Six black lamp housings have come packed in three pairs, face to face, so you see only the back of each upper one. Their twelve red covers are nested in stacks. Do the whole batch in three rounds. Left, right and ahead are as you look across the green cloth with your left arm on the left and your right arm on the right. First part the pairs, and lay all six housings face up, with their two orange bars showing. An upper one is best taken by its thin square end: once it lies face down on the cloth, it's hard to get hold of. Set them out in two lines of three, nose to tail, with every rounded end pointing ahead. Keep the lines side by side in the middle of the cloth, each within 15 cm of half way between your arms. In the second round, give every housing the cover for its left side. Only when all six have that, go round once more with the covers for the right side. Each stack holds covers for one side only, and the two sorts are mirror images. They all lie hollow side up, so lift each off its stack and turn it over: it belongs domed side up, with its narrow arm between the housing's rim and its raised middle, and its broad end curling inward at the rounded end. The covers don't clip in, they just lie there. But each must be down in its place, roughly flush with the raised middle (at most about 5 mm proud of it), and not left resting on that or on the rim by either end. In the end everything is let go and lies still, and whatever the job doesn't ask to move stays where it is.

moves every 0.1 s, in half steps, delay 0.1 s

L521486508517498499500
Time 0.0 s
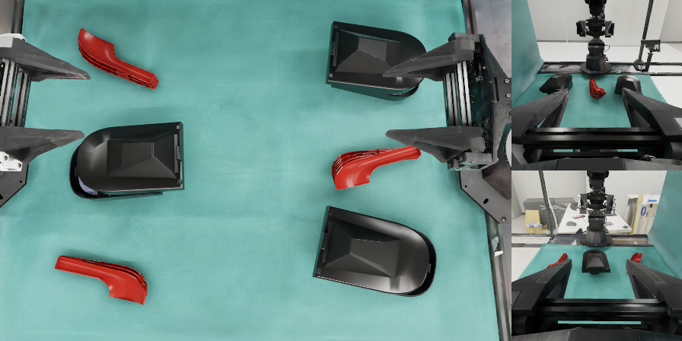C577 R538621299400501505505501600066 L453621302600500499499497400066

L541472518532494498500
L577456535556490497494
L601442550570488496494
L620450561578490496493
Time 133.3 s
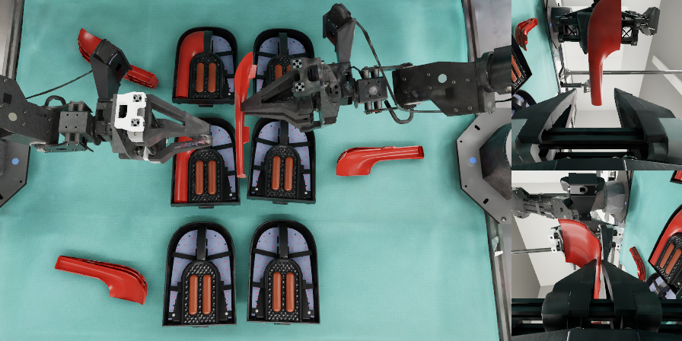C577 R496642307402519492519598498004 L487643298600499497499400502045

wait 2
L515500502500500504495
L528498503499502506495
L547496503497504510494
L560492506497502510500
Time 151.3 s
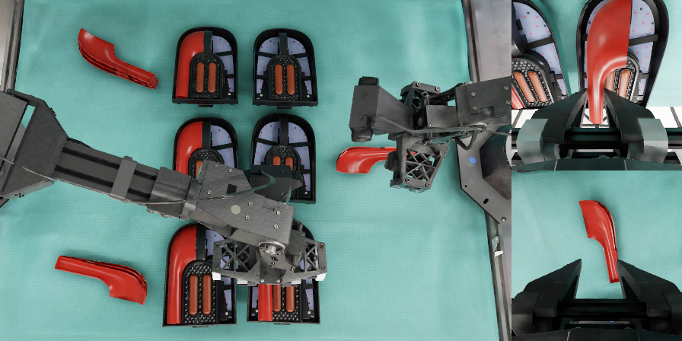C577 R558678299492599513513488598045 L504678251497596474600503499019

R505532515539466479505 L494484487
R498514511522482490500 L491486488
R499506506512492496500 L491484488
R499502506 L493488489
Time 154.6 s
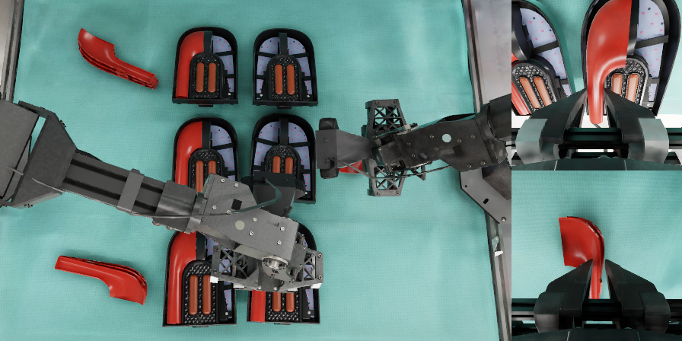C577 R553694306498596529500471596010 L502680251491598480600508494024

R500500500500500500495 L497516498
R500500500500500500495 L499508502
R500500500500500500495
R500484500 L501484503500498500509
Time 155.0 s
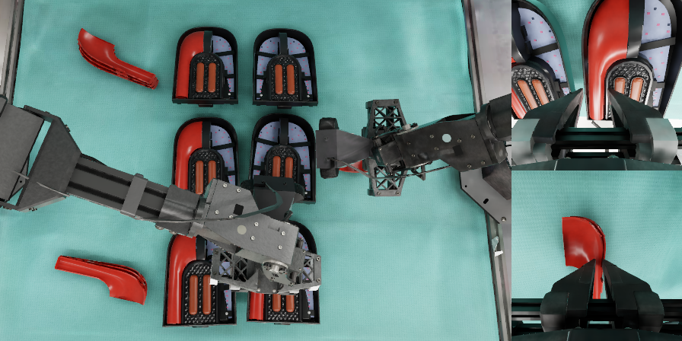C577 R554694306498596529500471596006 L501683250490598481599509494029

R500468500 L502468501500498500509
R498454499 L502454501500500500513
R492446498 L501448503501500498509
R488460497 L502458501499500497505
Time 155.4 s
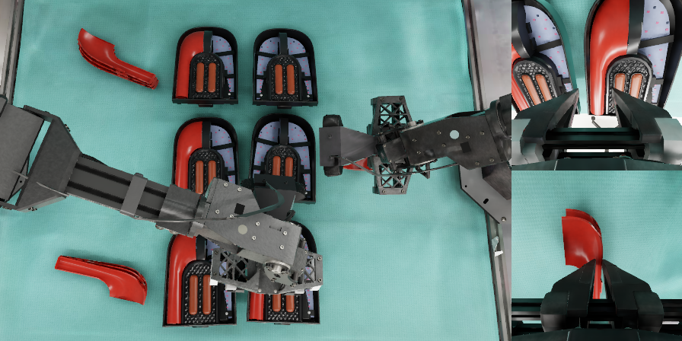C577 R555690306500596529500471596006 L501680250488598481599511495043

R486476496 L502468501
R486486496 L503472499
R488488497 L503474499
R485488498 L503474499
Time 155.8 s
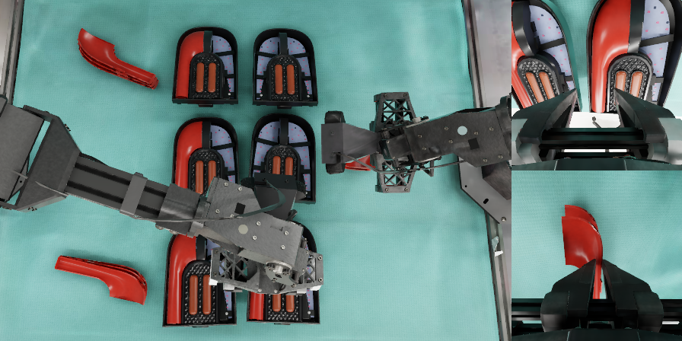C577 R556688306500596529500471596006 L501679250487598482599512495045

R485490498 L503472499
R489492498 L503478499
R494496499 L503486499
R496498500 L500496500
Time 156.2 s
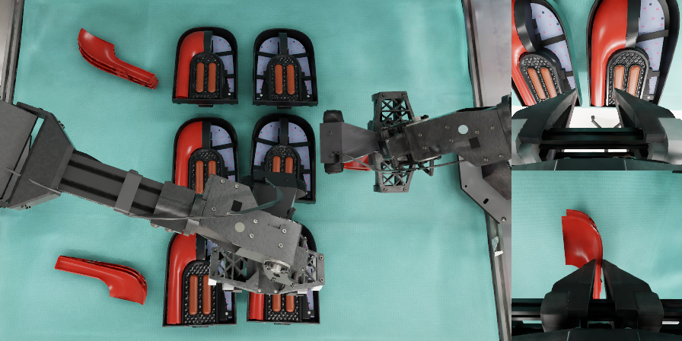C577 R554687306498596529500471596006 L501676250489598481599510494045

R497498501
hold
hold
hold
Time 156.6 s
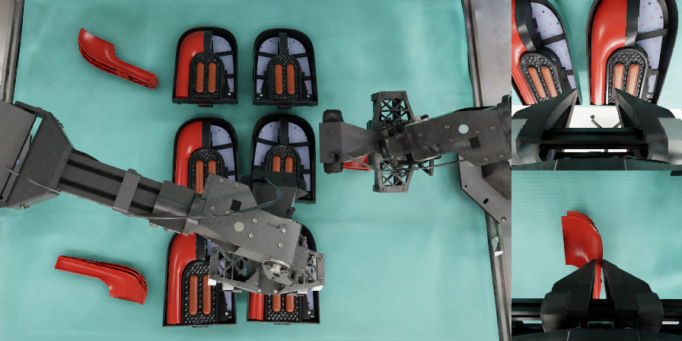C577 R554686306498596529500471596006 L501675250490598481599509494045

R497488498491510504495 L494478513503496488500
R491478495482518510495 L489454526504494474500
R477456495468536525495 L464426551505490454500
R463440496459548536495 L446414570507488439500
R443430505460554546495 L444430581504490425500
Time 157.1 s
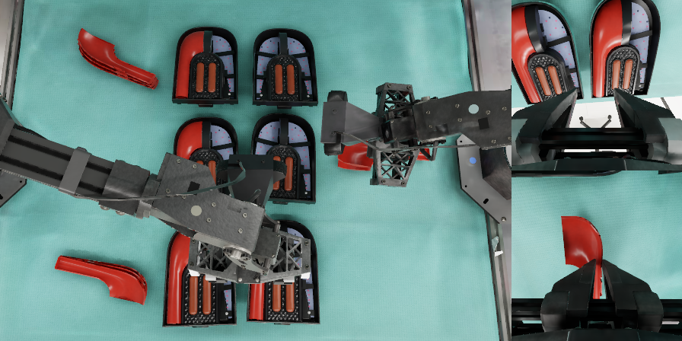C577 R550680305490598514520488597006 L497663257516597483599484500045

R432428512464556551495 L451456585501494421500
R422432525471558555495 L469486582500496420500
R419436537476562555496 L485502582498496422500
R414440548480564556496 L496504580501498421500
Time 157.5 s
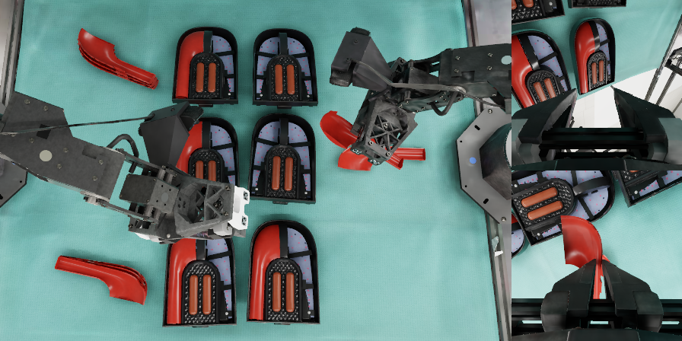C577 R539669308466594505549513586006 L492654268557580482582443505045

R413442555483562555496 L500502577501498421500
R411446554483558558496 L498494581506494421500
R409450553482556560496 L493488585508490421500
R405454536476548563496 L479480592511484425500
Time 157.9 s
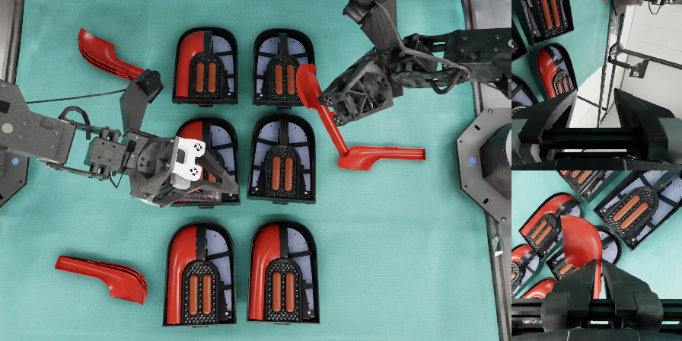C577 R521657319437576516569546556005 L492648283592535485537407506045

R405460522472540565496 L468474595513480428500
R422466509476530555496 L467490574514484450500
R441478485471514543496 L479514541509490477500
R438478460465502546496 L484524523508494491500
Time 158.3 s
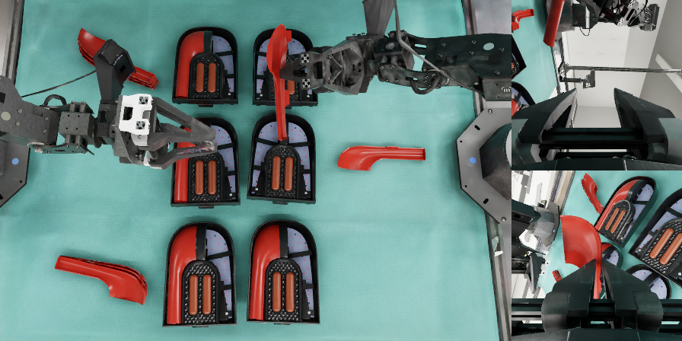C577 R509650323420555522560573533005 L489639295600501495501400504045

R437476431454488552496 L490534513506496501500
R439476409448478555496 L495536511504496505500
R458484411456474541496 L499540509504498509500
R474492419461476530496 L500542507504498509500
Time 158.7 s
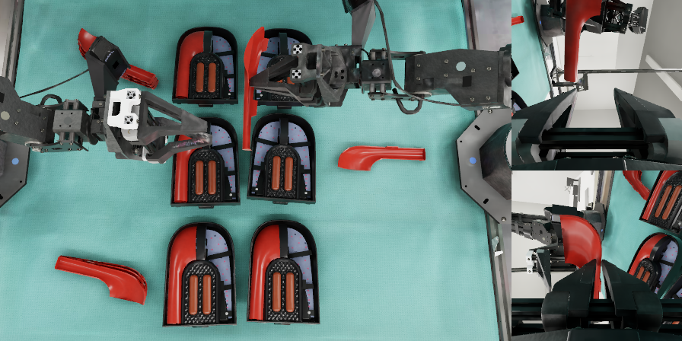C577 R497642314404528505528596505005 L487638297600495497495400503045

R490502447477482514496 L501542505504498509500
R498508468491490504496 L500542504504498509500
R503514483 L500530504503500507500
R505516489 L500518504
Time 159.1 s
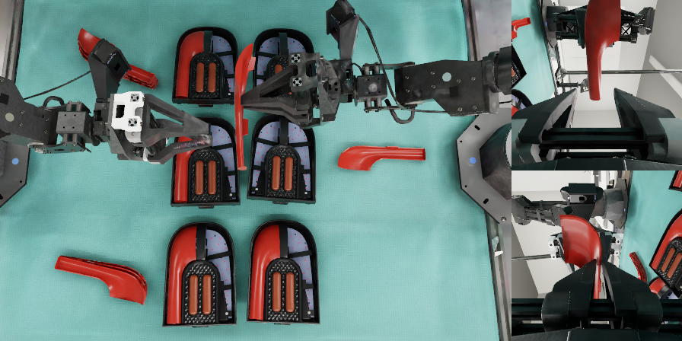C577 R496640309402521497521598497005 L487641297600497497497400502045

R503516488 L499510502
R503516488 L500504500
R503512488
R502506492
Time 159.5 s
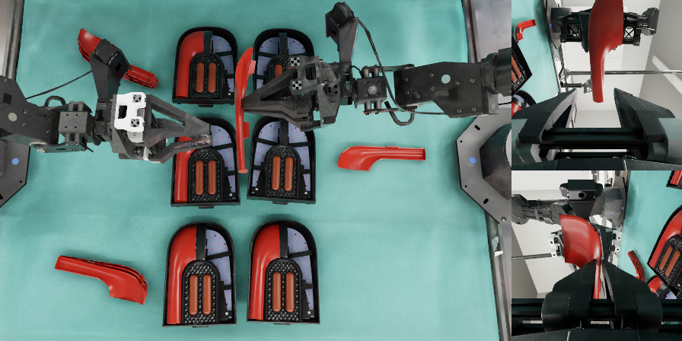C577 R496641308402522496522597497005 L487643298600499497499400501045

R502504497
hold
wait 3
L515498502499498506495
L530498504497498512495
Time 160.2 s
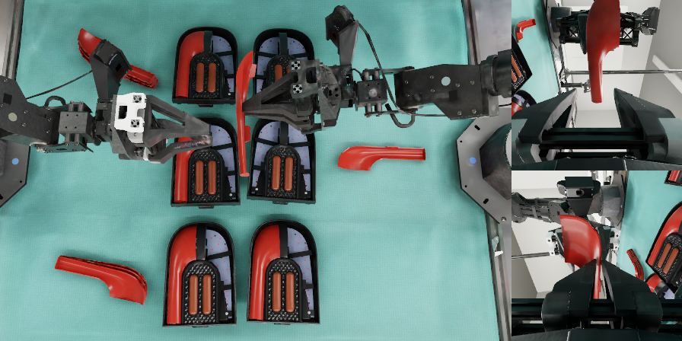C577 R496642307403522496522597497005 L487644298600500497500400501044

L551492505495498516494
L561486507493498515500
L551488505497498510500
L534490502
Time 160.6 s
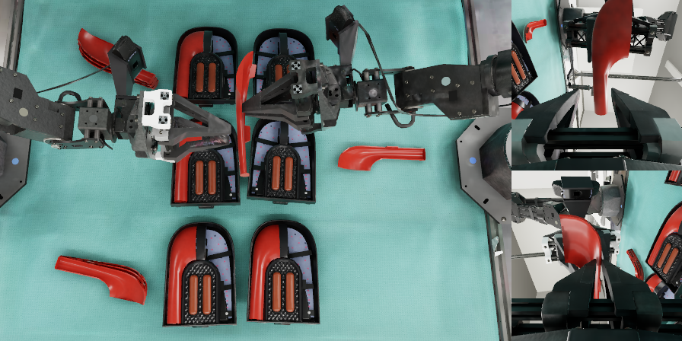C577 R496642307403522496522597497005 L494644298600510498510401503038

L521490501
L512488500
L509488501
L507488500
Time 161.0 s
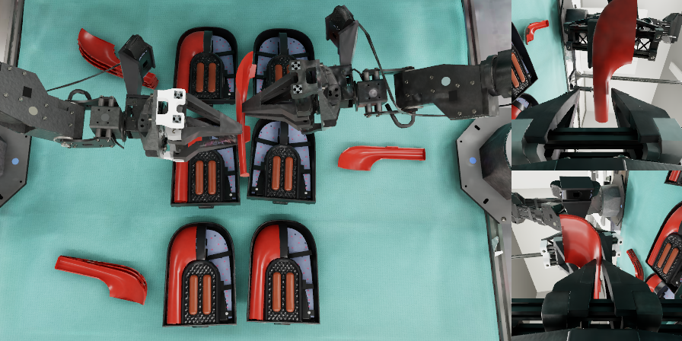C577 R496642307403522496522597497005 L497645299599511498511401504038

L507488500499500497462
L507488500499500497462
L504492500499500497475
R497494501 L502496501499500497482
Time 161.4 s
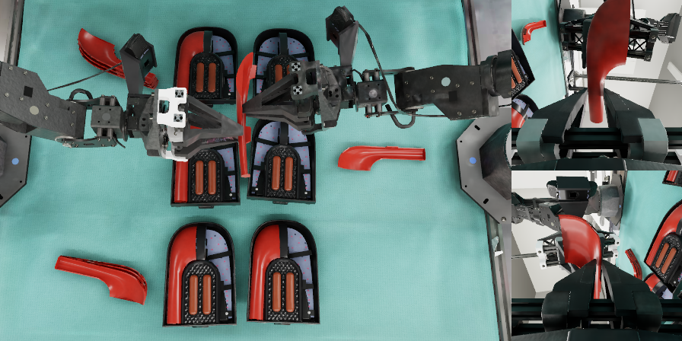C577 R496642307403523496523597497005 L497644299599510498510401504019

R497496501 L502494501499500497482
R497496501 L502496501500500500482
R499496502499500502514 L502496501
R499496502499500502506 L502494501
R499496502 L502494501
hold
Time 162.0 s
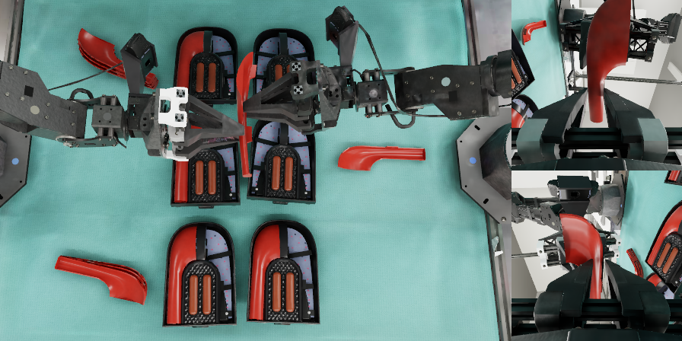C577 R496642307403522495522597497010 L498644299599511498511401504019

hold
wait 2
R521496508504502498506
R544494513507504497506
R567502543527514483508 L505508522502494508490
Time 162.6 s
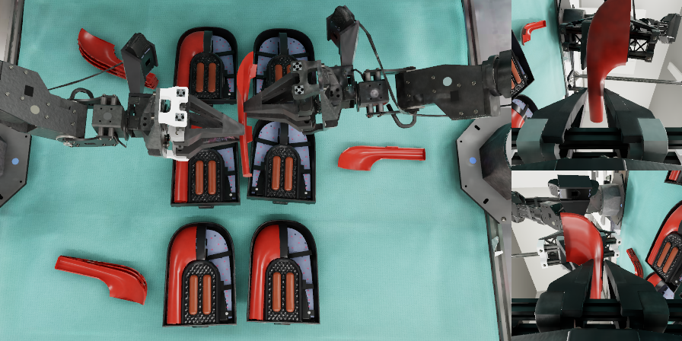C577 R498641307403522496522597498013 L498644299599511498511401504019

R578516571547522470505 L513518541506488518490
R581530578554520453500 L515536579508480540490
R579540569550516444500 L515552603509476559490
R586548543546502437500 L505554606501482571490
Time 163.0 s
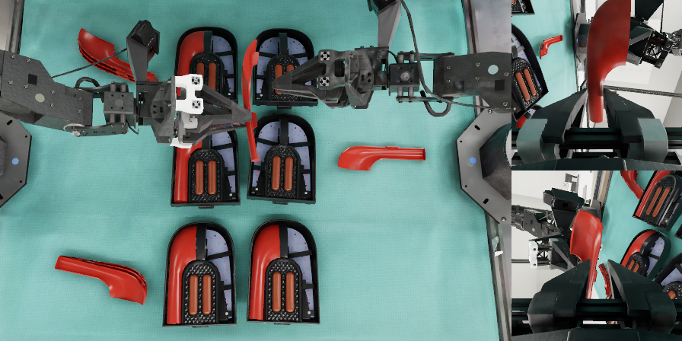C577 R509643317409539513541589521020 L500648307596526506526403502019

R592550521539490432500 L498550592492490575490
R595546490531472434500 L494540567486506573490
R596544465519460434500 L495530539473518570490
R586540443508454441500 L501514517460528565490
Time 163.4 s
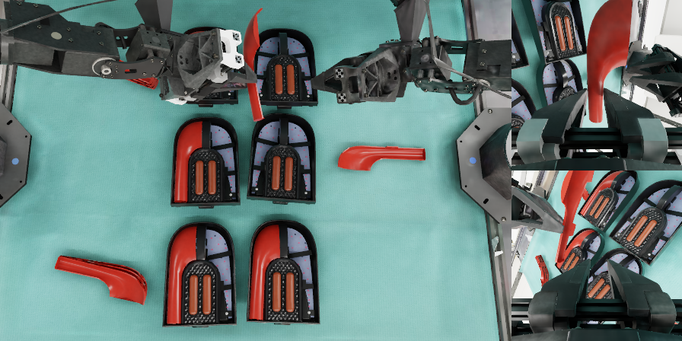C577 R526654318431570518568554550020 L499655324572569506569427505018

R578538433506448448500 L505504510461534563490
R574544433507442450508 L515512521466536564490
R571546429507440450508 L524524533471534567490
R569552437512440449509 L527554556481522573490
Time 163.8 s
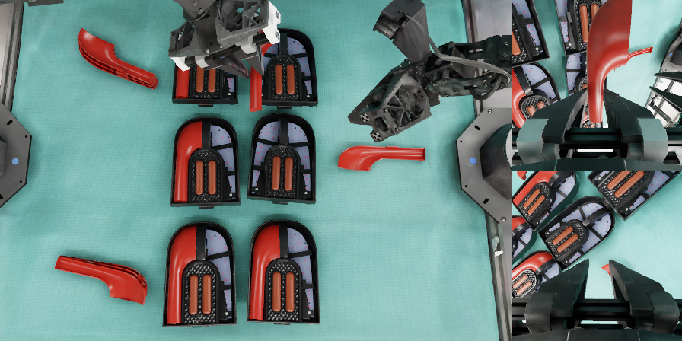C577 R541662307453588503561530574027 L502657328539589478592460501018

R568558446515440448505 L521578574491510576490
R564568464525444447510 L505588564499502563490
R561572481532446447508 L495586551501500548490
R550572495541448452512 L493556526501498526490
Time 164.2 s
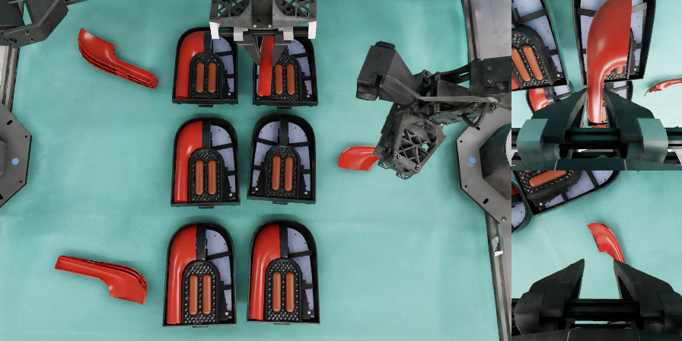C577 R551671300477597502540507591036 L505670338504596474600495497018

R542572507546450455508 L497530510500498512490
R530558512542460465508 L497506501
R525546513536466472505
R521528508520482482500 L499494497
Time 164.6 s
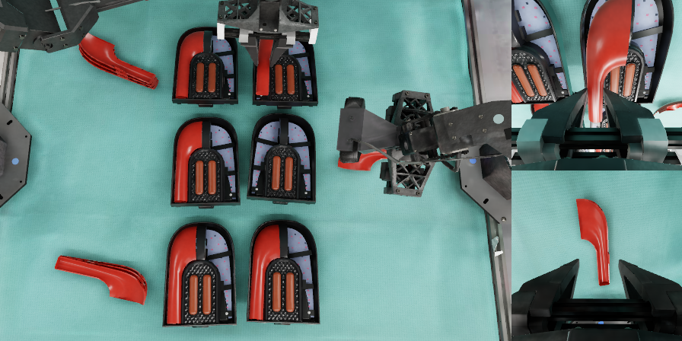C577 R557681301495597523512478597049 L504677340497597474600503497018

R517516506511492490500 L498494496
R517512503504500493500 L498494496
R517510503501500494500 L499494497
R518510501501500494500 L499494497
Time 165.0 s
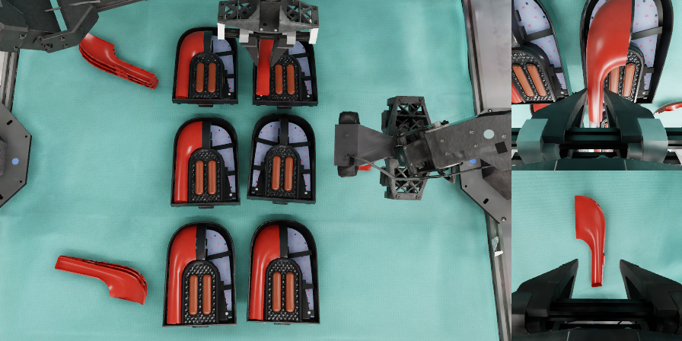C577 R558683302497596528505472596050 L504677340497597474600503497018

R516510500501500494500 L499494497
R512506500 L499494497
R507504500 L501496498
R504502500 L501496498
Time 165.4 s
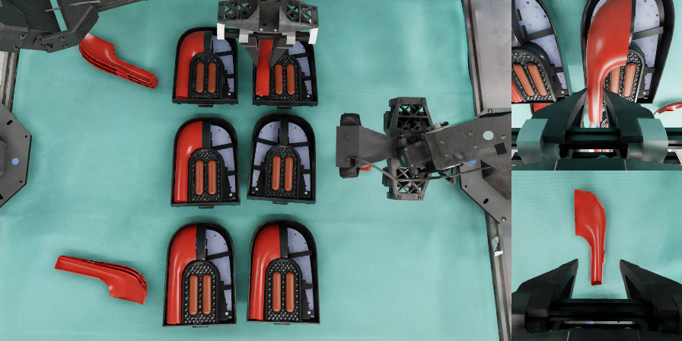C577 R559684302499596529504471596050 L504677340496596474600503497018

L501496498
L501496498
L501496498
L501496498
L500496500
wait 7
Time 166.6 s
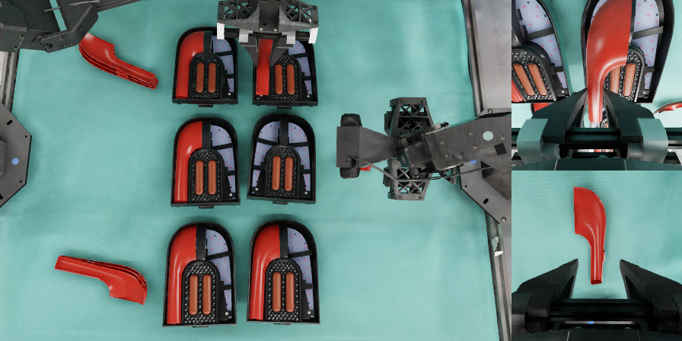C577 R560684302499596529504471596050 L504676340496597474600503497018

hold
hold
R491512506500500500489 L499514502505500503490
R484526514500502500489 L498526503510498506490
R477544523502502501479 L497538505510498506490
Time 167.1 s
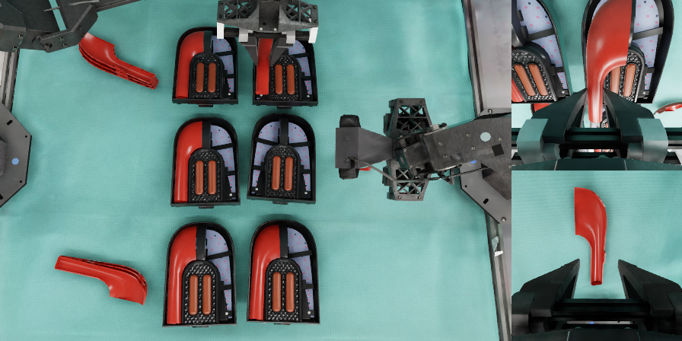C577 R559686302500596529503471596040 L504677341496597476600504499018

R470552531501504503485 L497546501509500508490
R478536524499504502492 L498538499506500506490
R487526518 L497536498501500505490
R490524513 L496534495499500506490
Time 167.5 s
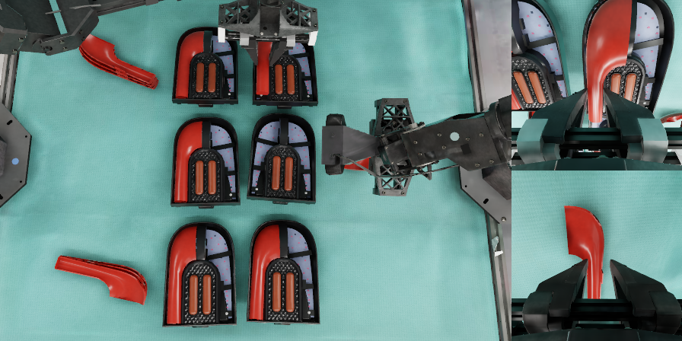C577 R556693306501596529504471596026 L504679342496598481600504499018

R492518509 L495532497499500506490
R495508509 L494532494499500506490
R499502506 L495530492499500506490
R500502504 L496528488499502506490
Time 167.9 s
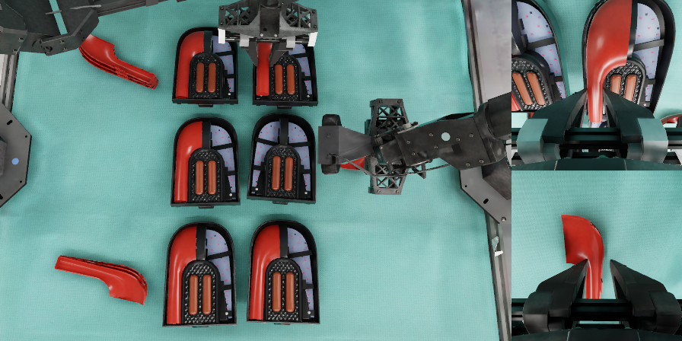C577 R555696306500596529504471596026 L504680342496598481600504500018

R500502504 L496526488499502506490
R500502504 L496526488499502506490
L496524491
L497524493
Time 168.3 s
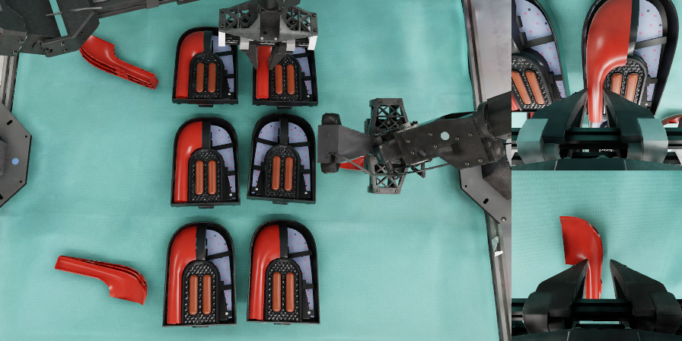C577 R555696307500596529505471596026 L504680341495598481600505499018

R501500503500502500475 L498522496500500504514
R501500503500502500475 L498522496500500504513
R501500503500500500488 L496522495500500504510
R502500501500500500494 L496518495
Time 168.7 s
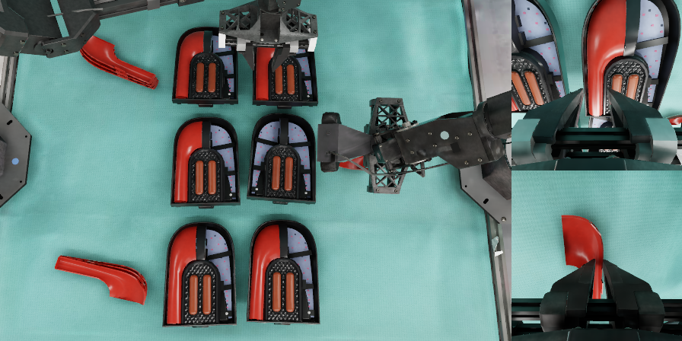C577 R555696307500596529505472596007 L504682340494598481600506499030

R502500501500500500494 L499510497
R502500501500500500494 L499504502
R502484501 L500486500500500500509
R502468501 L500468500500500500509
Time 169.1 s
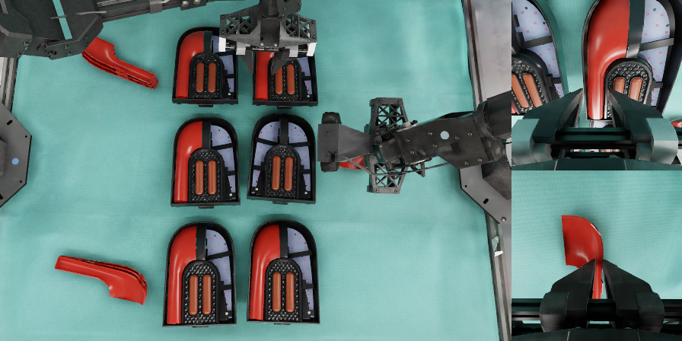C577 R555696307500596528506472596007 L503683340493598480600507499031

R501454503 L500456500500500500513
R496446500 L505446503502500497509
R488458500 L507454504500500496505
R487474499 L507464504501500494500
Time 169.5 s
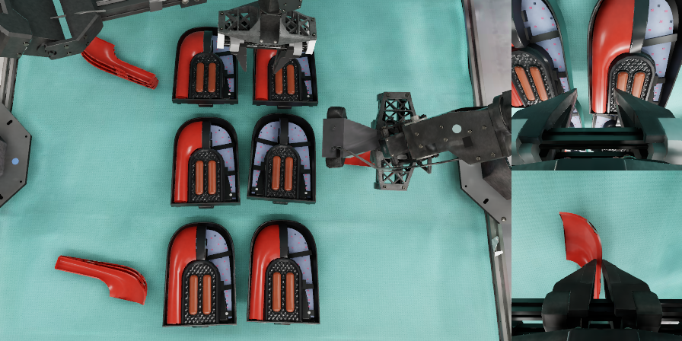C577 R557691307502596529506471596005 L502680340490597479600510499045

R487486499 L507470504501500494500
R485488498 L507472504501500494500
R487488499 L507472504501500494500
R487488499 L507474504501500494500
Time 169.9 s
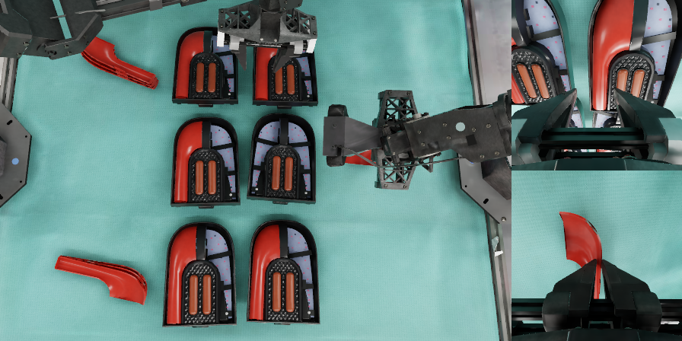C577 R557689307501596529506471596004 L502679340490597479600510499045

R489490498 L507476504503500495500
R494494499 L505482503
R497498498 L503488502
R498498499 L499494502
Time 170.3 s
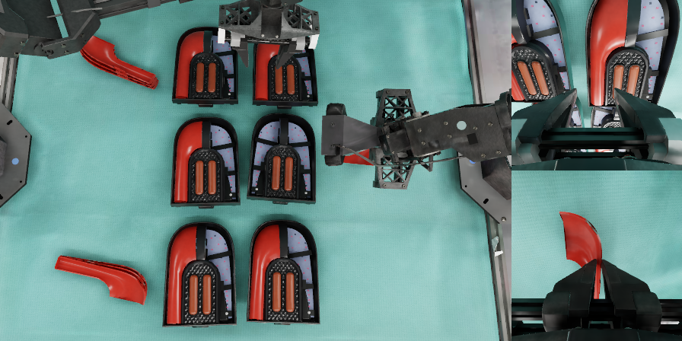C577 R555688307500596529506472596004 L503677340492598480600508499045

hold
hold
hold
hold
